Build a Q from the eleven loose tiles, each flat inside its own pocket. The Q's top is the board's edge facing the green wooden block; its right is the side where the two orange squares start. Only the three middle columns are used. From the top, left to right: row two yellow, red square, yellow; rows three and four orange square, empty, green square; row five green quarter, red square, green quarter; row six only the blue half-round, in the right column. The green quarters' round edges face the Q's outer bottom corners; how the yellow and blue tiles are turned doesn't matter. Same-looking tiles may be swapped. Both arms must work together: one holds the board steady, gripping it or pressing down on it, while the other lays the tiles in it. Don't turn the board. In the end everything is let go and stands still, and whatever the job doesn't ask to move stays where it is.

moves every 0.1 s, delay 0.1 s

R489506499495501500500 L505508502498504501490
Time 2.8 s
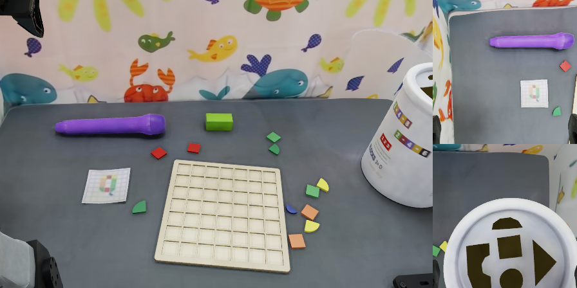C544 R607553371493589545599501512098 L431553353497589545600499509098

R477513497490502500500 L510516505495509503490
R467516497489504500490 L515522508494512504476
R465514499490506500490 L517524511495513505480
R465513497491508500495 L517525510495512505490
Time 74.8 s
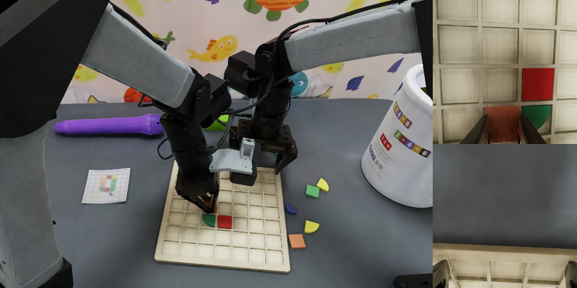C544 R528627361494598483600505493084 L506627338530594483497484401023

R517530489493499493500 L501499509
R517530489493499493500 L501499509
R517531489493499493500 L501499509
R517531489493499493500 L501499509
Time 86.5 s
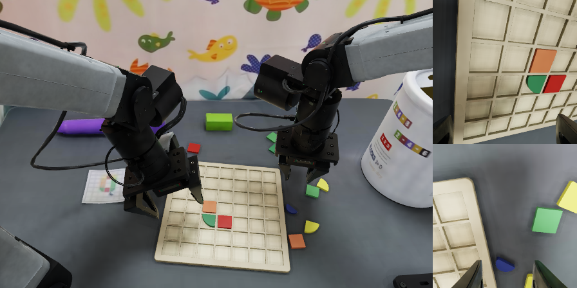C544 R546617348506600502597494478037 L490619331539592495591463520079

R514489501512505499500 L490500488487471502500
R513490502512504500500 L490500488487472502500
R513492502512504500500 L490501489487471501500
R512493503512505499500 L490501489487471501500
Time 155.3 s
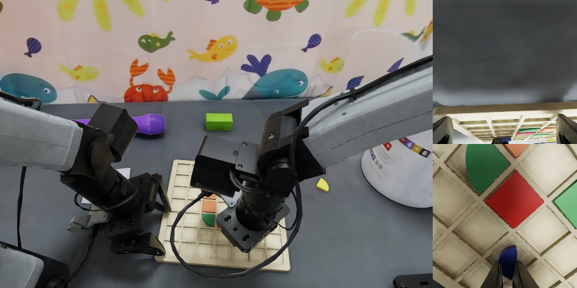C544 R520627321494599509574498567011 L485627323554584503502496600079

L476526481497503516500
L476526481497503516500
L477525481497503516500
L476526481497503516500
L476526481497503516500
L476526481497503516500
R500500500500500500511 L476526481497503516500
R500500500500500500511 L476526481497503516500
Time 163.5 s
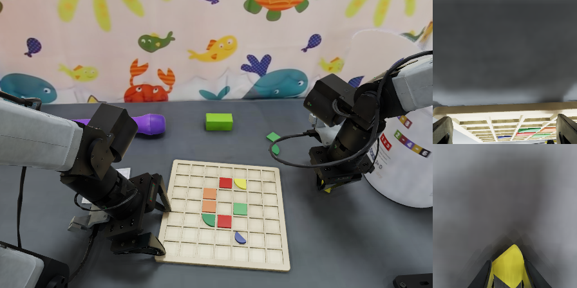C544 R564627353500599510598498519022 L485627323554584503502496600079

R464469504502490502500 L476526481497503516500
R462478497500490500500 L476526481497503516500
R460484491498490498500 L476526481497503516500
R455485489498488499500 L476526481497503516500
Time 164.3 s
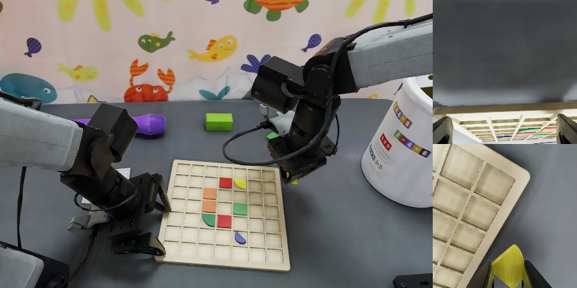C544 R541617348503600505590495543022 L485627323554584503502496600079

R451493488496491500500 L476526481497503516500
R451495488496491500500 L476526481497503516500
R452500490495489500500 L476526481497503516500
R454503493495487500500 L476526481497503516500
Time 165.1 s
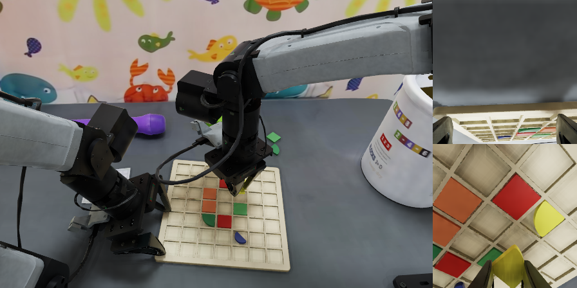C544 R517621344509599495579496561022 L485627323554584503502496600079

R482501505498493502500 L476526481497503516500
R487499504499495502500 L476526481497503516500
R488498504499497502500 L476526481497503516500
R488497504 L476526481497503516500
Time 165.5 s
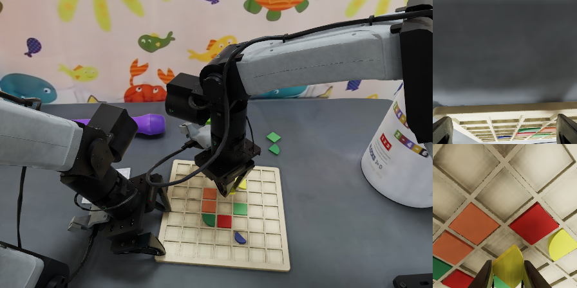C544 R514624345509599493575497566022 L485627323554584503502496600079

R488498506 L476526481497503516500
R489499506 L476526481497503516500
R489499507 L476526481497503516500
R491497506 L476526481497503516500
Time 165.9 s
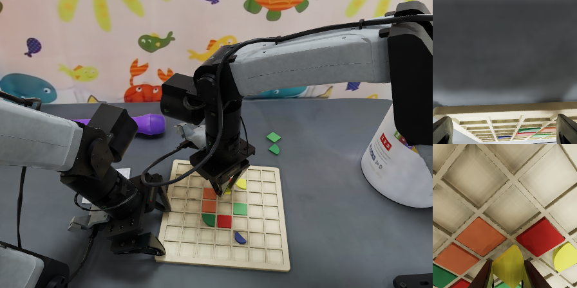C544 R511625346509599493575498567022 L485627323554584503502496600079

R494496505 L476526481497503516500
R495495504 L476526481497503516500
R495494504 L476526481497503516500
R495494504 L476526481497503516500
R494494503 L476526481497503516500
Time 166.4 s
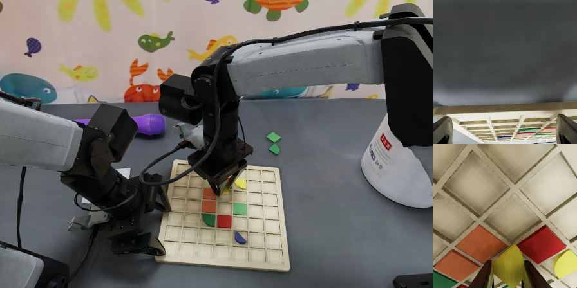C544 R511625347509599493575498567022 L485627323554584503502496600079

R496496503 L476526481497503516500
R498498501 L476526481497503516500
L476526481497503516500
L476526481497503516500
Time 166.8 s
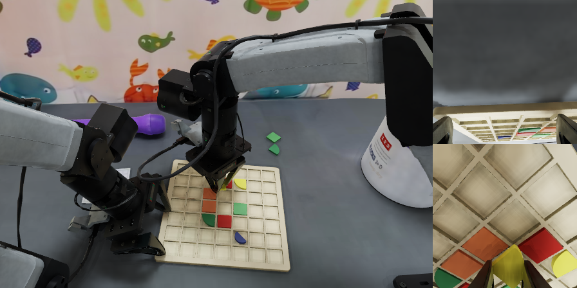C544 R510624347508599493574499567022 L485627323554584503502496600079

L476526481497503516500
R497502503 L476526481497503516500
R495504506 L476526481497503516500
R495506507501499500500 L476526481497503516500
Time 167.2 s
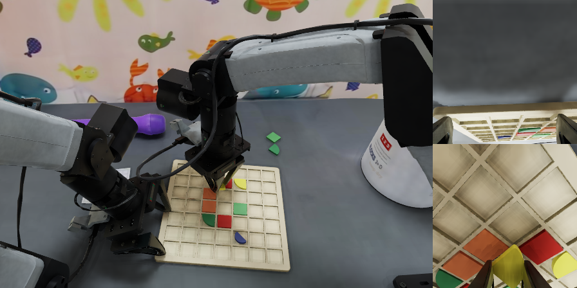C544 R509624348507599493574499567022 L485627323554584503502496600079

R498505505 L476526481497503516500
R497503504 L476526481497503516500
R495503506 L476526481497503516500
R496503506 L476526481497503516500
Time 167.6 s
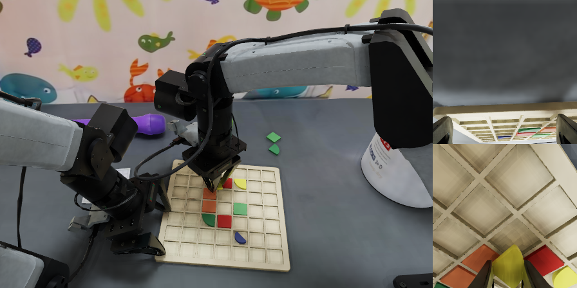C544 R507626350507600493574499567022 L485627323554584503502496600079

R498503505 L476526481497503516500
R498502505 L476526481497503516500
R498501504 L476526481497503516500
R499501502 L476526481497503516500
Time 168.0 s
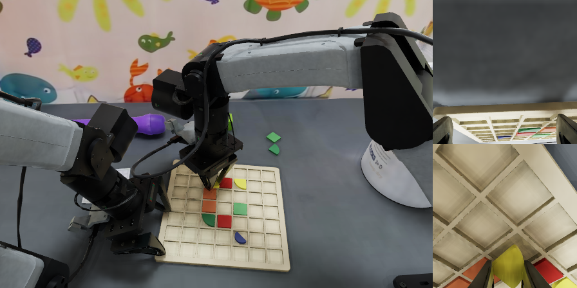C544 R506627351507600493574499567022 L485627323554584503502496600079

L476526481497503516500
L476526481497503516500
L476526481497503516500
L476526481497503516500
L476526481497503516500
L476526481497503516500
R499501503 L476526481497503516500
R497501505 L476526481497503516500
R496501507 L476526481497503516500
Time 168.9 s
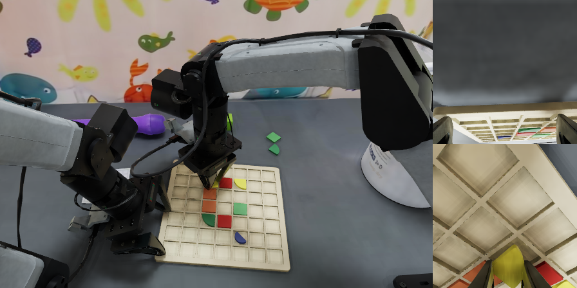C544 R506627351507600493574499567022 L485627323554584503502496600079

R497500507 L476526481497503516500
R499499506 L476526481497503516500
R500500504 L476526481497503516500
R499500503 L476526481497503516500
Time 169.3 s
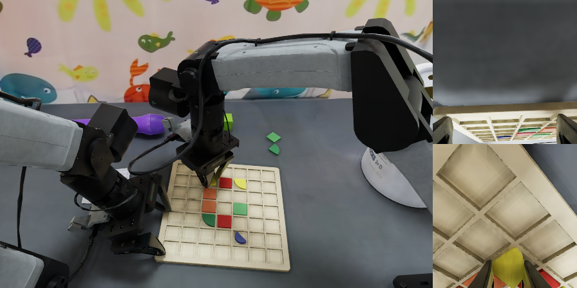C544 R505627353508599493574499567022 L485627323554584503502496600079

R499500502 L476526481497503516500
R500500502 L476526481497503516500
R500500502 L476526481497503516500
L476526481497503516500
L476526481497503516500
L476526481497503516500
L476526481497503516500
L476526481497503516500
L476526481497503516500
L476526481497503516500
L476526481497503516500
R501500501500500499514 L476526481497503516500
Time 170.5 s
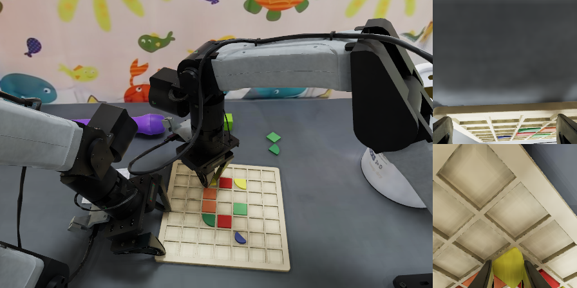C544 R505627353508599493574499568022 L485627323554584503502496600079

R501500501500500499511 L476526481497503516500
R500500501500500500505 L476526481497503516500
L476526481497503516500
R499500497 L476526481497503516500
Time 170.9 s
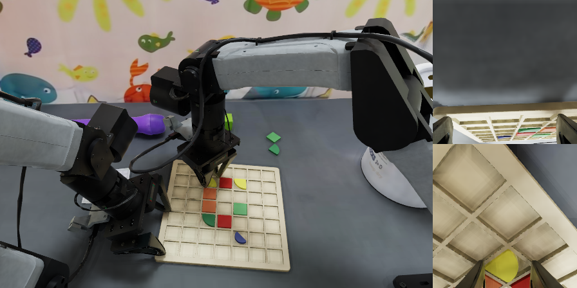C544 R506627354508599494574498567033 L485627323554584503502496600079

R499500498 L476526481497503516500
R497484499500500502500 L476526481497503516500
R495468500502500504500 L476526481497503516500
R505464508501503504500 L476526481497503516500
R516464516500506504500 L476526481497503516500
R519465518500507504500 L476526481497503516500
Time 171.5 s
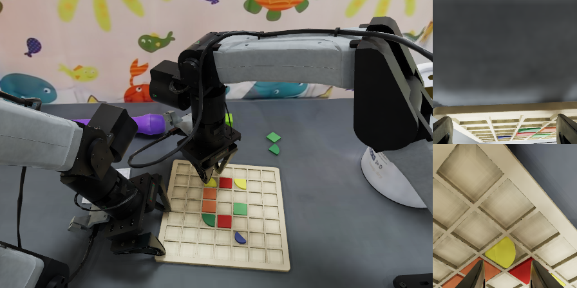C544 R507624354509599493575498567033 L485627323554584503502496600079

R523464522501508505500 L476526481497503516500
R527467520500508504500 L476526481497503516500
R532471519499507503500 L476526481497503516500
R526479511499505502500 L476526481497503516500
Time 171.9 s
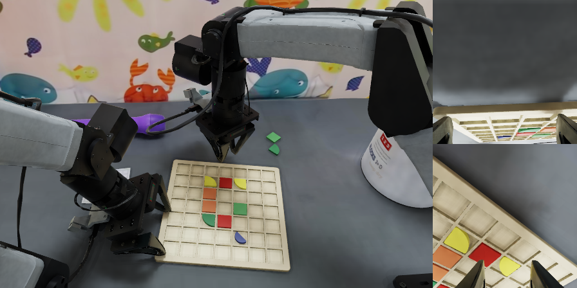C544 R515617363507599493581498559033 L485627323554584503502496600079

R528484511498505501500 L476526481497503516500
R531487511498505501500 L476526481497503516500
R536487515498507500500 L476526481497503516500
R528486512498506501500 L476526481497503516500
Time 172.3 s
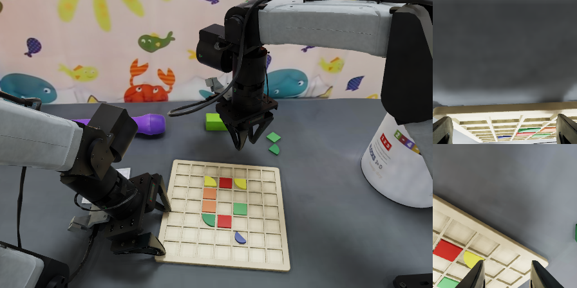C544 R524616370508599490585498553033 L485627323554584503502496600079

R526491511499506501500 L476526481497503516500
R526497511498506501500 L476526481497503516500
R529500511498507501500 L476526481497503516500
R521497509499506502500 L476526481497503516500
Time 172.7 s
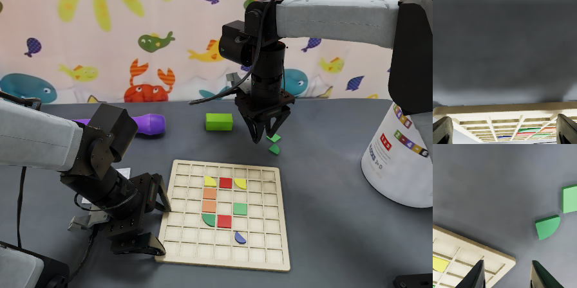C544 R535617376510599487589497545033 L485627323554584503502496600079

R513502503499504502500 L476526481497503516500
R506505500500503502500 L476526481497503516500
R505508498499503501500 L476525481497503516500
R507508498499503501500 L476526481497503516500
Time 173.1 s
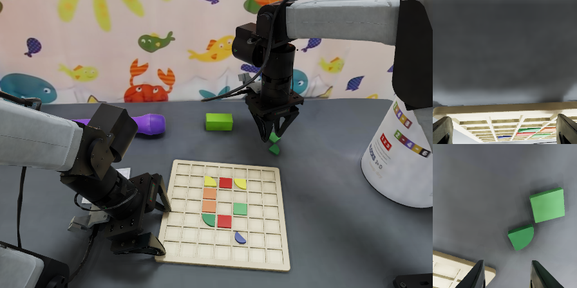C544 R538620379509599486591497542033 L485627323554584503502496600079

R506506498499503501500 L476526481497503516500
R506507496 L476526481497503516500
R504506496 L476526481497503516500
R504508495 L476526481497503516500
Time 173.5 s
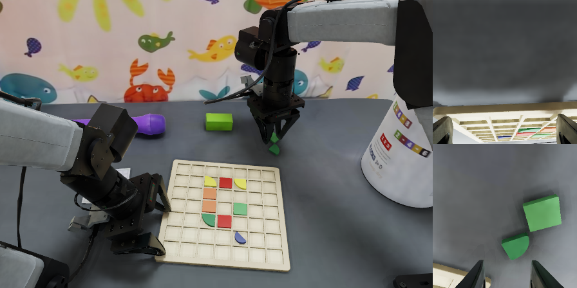C544 R539622380509599487591498541033 L485627323554584503502496600079

R504509495 L476526481497503516500
R505510495 L476526481497503516500
R505508495 L476526481497503516500
R505506495 L476526481497503516500
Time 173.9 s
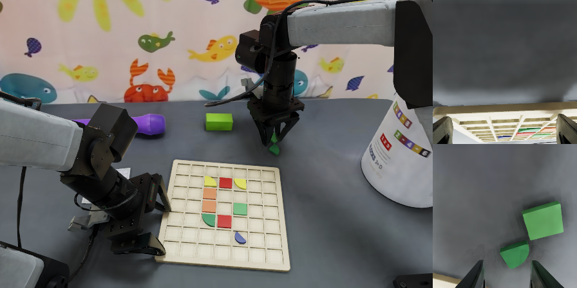C544 R539624380508599487592498540033 L485627323554584503502496600079

R504504494 L476526481497503516500
R503504494 L476526481497503516500
R503504494 L476526481497503516500
R503504494 L476526481497503516500
R502502495 L476526481497503516500
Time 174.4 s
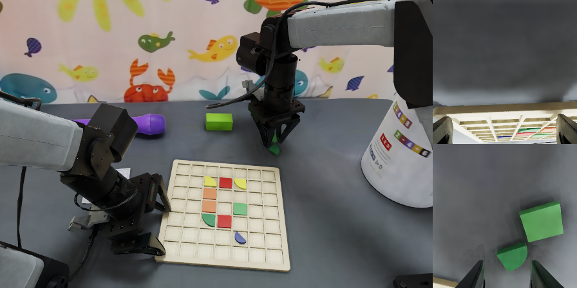C544 R540626379509599486592497540033 L485627323554584503502496600079

R500500498 L476526481497503516500
R499498499 L476526481497503516500
R499497500 L476526481497503516500
R499498500 L476526481497503516500
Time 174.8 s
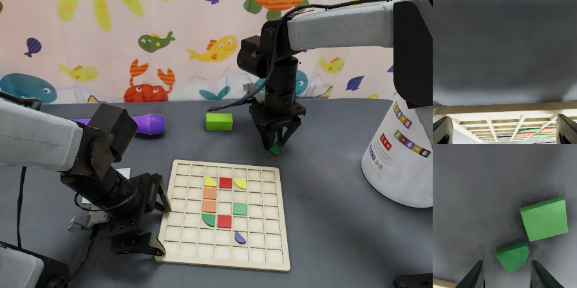C544 R540626379509598485592498540033 L485627323554584503502496600079

R500498500 L476526481497503516500
R500497500 L476526481497503516500
R500497500 L476526481497503516500
R499497501 L476526481497503516500
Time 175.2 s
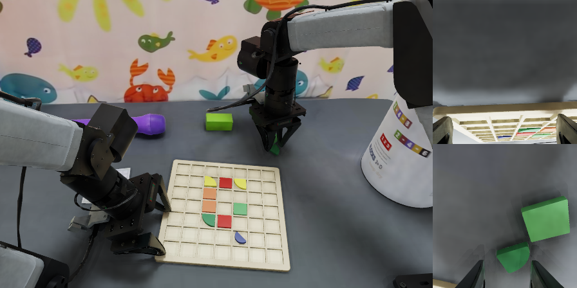C544 R540626378508598484592498540033 L485627323554584503502496600079

R499497501 L476526481497503516500
R500497501 L476526481497503516500
R499497501 L476526481497503516500
R499497501 L476526481497503516500
R500497501 L476526481497503516500
R499497501 L476526481497503516500
R500497501 L476526481497503516500
R500498501 L476526481497503516500
L476526481497503516500
L476526481497503516500
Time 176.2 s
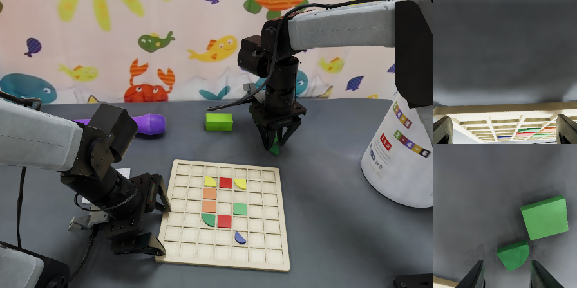C544 R540626379508599485592499539033 L485627323554584503502496600079

L476526481497503516500
R500502502 L476526481497503516500
R501505503 L476526481497503516500
R501506503 L476526481497503516500
R501508503 L476526481497503516500
R501510502 L476526481497503516500
R501510500 L476526481497503516500
R502510499 L476526481497503516500
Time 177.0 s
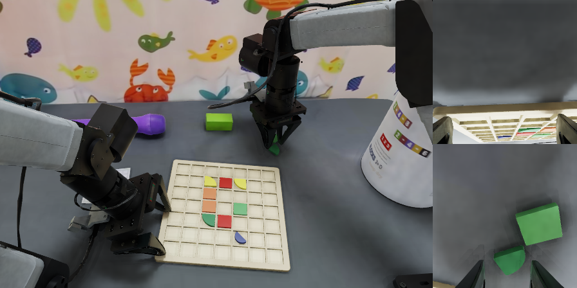C544 R540626380507599486592499539033 L485627323554584503502496600079

R502510498 L476526481497503516500
R502510498 L476526481497503516500
R502510497 L476526481497503516500
R502510497 L476526481497503516500
R503509497 L476526481497503516500
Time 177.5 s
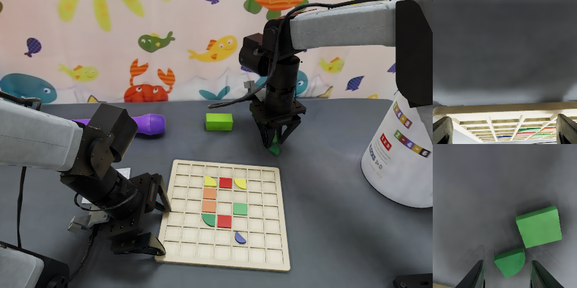C544 R540626380507599487592499539033 L485627323554584503502496600079

R502508498 L476526481497503516500
R502507498 L476526481497503516500
R502507498 L476526481497503516500
R502507498 L476526481497503516500
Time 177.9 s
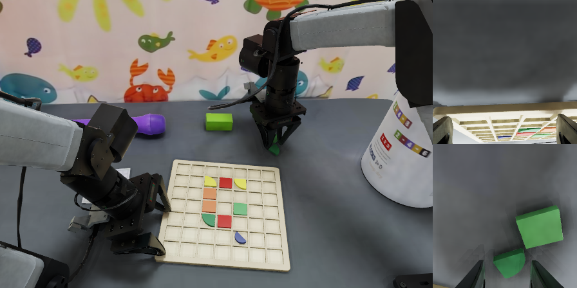C544 R540627380507599486592499539033 L485627323554584503502496600079

R501505499 L476526481497503516500
R500503499 L476526481497503516500
L476526481497503516500
L476526481497503516500
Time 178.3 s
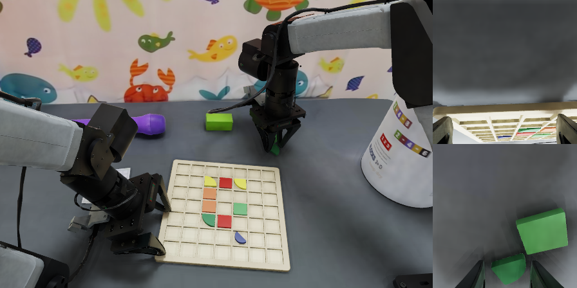C544 R541628379508599485592499539033 L485627323554584503502496600079

L476526481497503516500
R500501500 L476526481497503516500
L476526481497503516500
L476526481497503516500
L476526481497503516500
L476526481497503516500
L476526481497503516500
L476526481497503516500
L476526481497503516500
L476526481497503516500
L476526481497503516500
R500500500500500500484 L476526481497503516500
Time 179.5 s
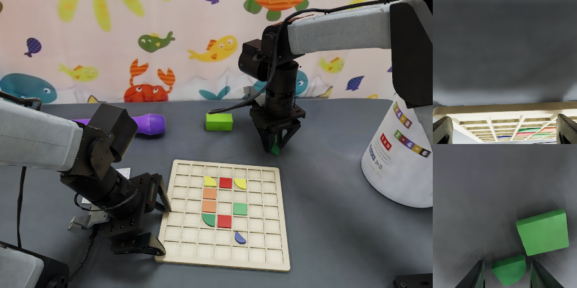C544 R541629379508599485592499540033 L485627323554584503502496600079

R500500500500500500484 L476526481497503516500
R500500501500500500493 L476526481497503516500
L476526481497503516500
L476526481497503516500
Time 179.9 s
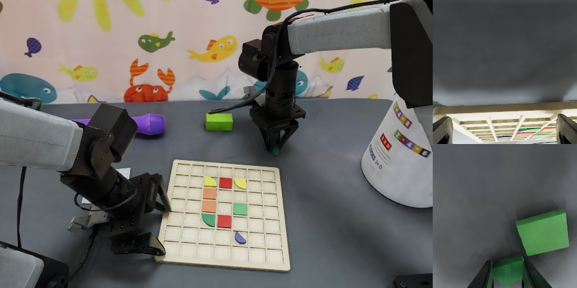C544 R541629379508599485592499539022 L485627323554584503502496600079

L476526481497503516500
R496483505503500502506 L476526481497503516500
R493465510506500505500 L476526481497503516500
R489460500508508504500 L476526481497503516500
R486456490510516503500 L476526481497503516500
R487457476510523501500 L476526481497503516500
R487462463509526500500 L476526481497503516500
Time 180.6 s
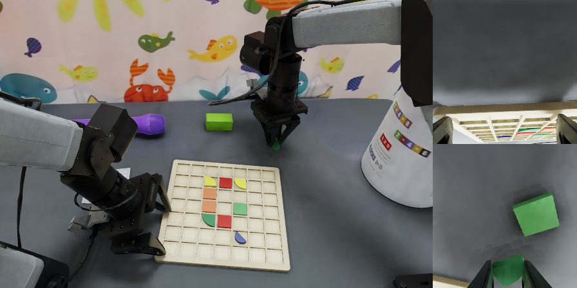C544 R540623378506599487595498532022 L485627323554584503502496600079

R488472458509527499500 L476526481497503516500
R490477458509528498500 L476526481497503516500
R493480471508522499500 L476526481497503516500
R493483472508523499500 L476526481497503516500
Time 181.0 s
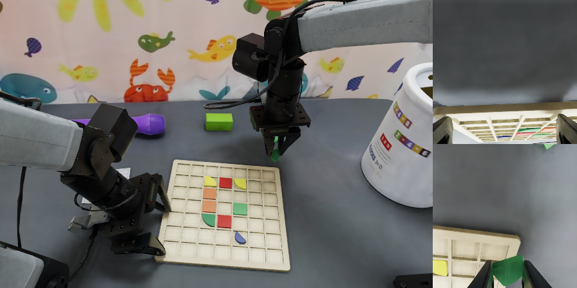C544 R536618362508599491599493508022 L485627323554584503502496600079

R492485469509524500500 L476526481497503516500
R493486473508520500500 L476526481497503516500
R490488471509521501500 L476526481497503516500
R490491469510524501500 L476526481497503516500
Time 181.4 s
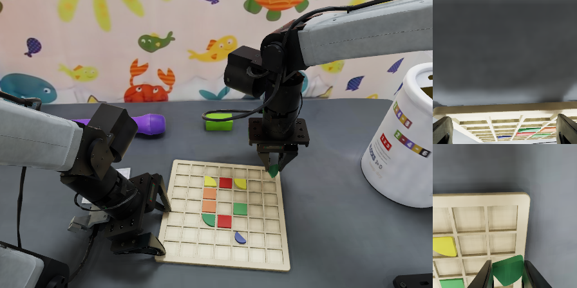C544 R534618353508599494599491489022 L485627323554584503502496600079

R493491474508520500500 L476526481497503516500
R489494475508522501500 L476526481497503516500
R487498479509523501500 L476526481497503516500
R489497481508520501500 L476526481497503516500
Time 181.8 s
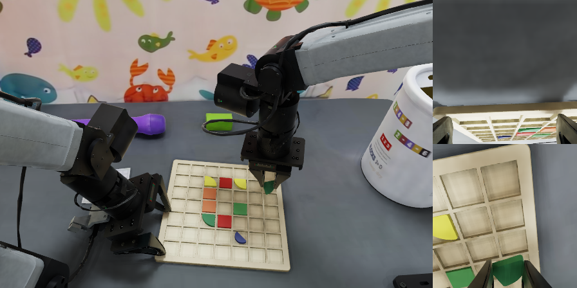C544 R532620344510599497596490473022 L485627323554584503502496600079

R489498484508517501500 L476526481497503516500
R489499489507514501500 L476526481497503516500
R489500489506512501500 L476526481497503516500
R491502490505510500500 L476526481497503516500
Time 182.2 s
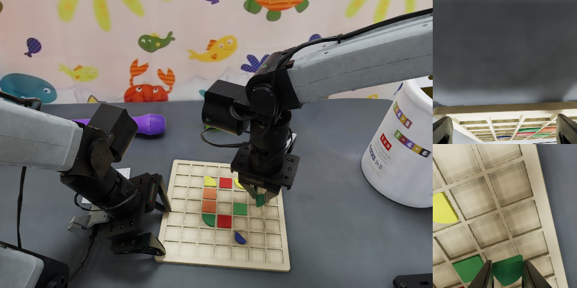C544 R528621339509600500591492459022 L485627323554584503502496600079

R494502494504507500500 L476526481497503516500
R495503495504505499500 L476526481497503516500
R495503495503503499500 L476526481497503516500
R494503493503501499500 L476526481497503516500
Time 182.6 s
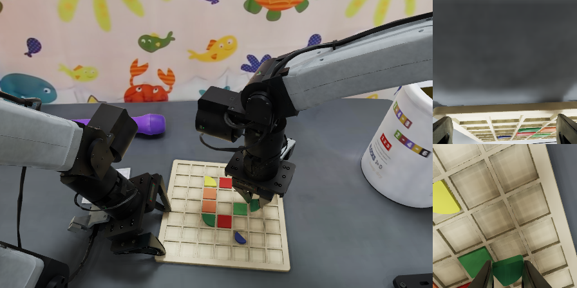C544 R525623337508600501588493453022 L485627323554584503502496600079

R493502493503501499500 L476526481497503516500
R492501494503501500500 L476526481497503516500
R492500496503501500500 L476526481497503516500
R493498498503501501500 L476526481497503516500
